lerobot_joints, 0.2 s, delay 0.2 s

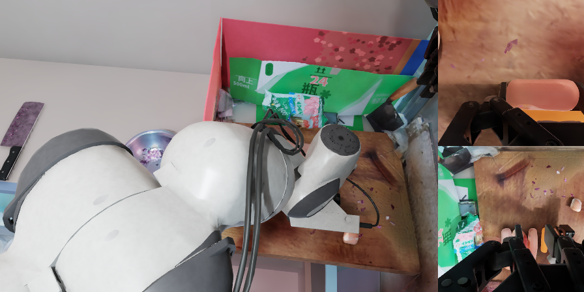R joints 24 9 -33 -96 6 105 -104, 602 -321 388, 0 0 -100, -100 -5 0, 30. L joints -38 32 -4 -114 2 148 -46, 453 -159 51, 0 -1 -100, -3 100 -1, 75. Camera 112 0 882, 51 8 -85, 16 -99 0
{"right_j1.pos": 23.6, "right_j2.pos": 9.4, "right_j3.pos": -33.1, "right_j4.pos": -96.1, "right_j5.pos": 5.8, "right_j6.pos": 104.7, "right_j7.pos": -104.4, "right_grip.pos": 34, "left_j1.pos": -38.3, "left_j2.pos": 32.2, "left_j3.pos": -3.5, "left_j4.pos": -114.1, "left_j5.pos": 2.2, "left_j6.pos": 147.7, "left_j7.pos": -46.3, "left_grip.pos": 85}

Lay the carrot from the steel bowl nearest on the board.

{"right_j1.pos": 23.6, "right_j2.pos": 9.4, "right_j3.pos": -33.1, "right_j4.pos": -96.1, "right_j5.pos": 5.8, "right_j6.pos": 104.7, "right_j7.pos": -104.4, "right_grip.pos": 35, "left_j1.pos": -37.4, "left_j2.pos": 33.9, "left_j3.pos": -3.3, "left_j4.pos": -111.5, "left_j5.pos": 1.9, "left_j6.pos": 146.6, "left_j7.pos": -44.8, "left_grip.pos": 40}
